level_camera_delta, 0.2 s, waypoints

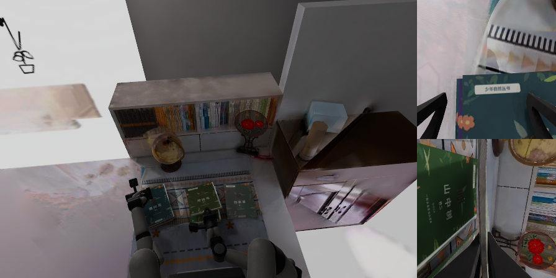R -36 1092 541, -23 33 91, -8 -94 32, 6. L -427 1138 662, -17 75 64, 94 -6 33, 90. Camera 1204, -2 71 70, 100 3 0

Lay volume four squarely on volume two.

R531497506502502501494 L503506499501499501499
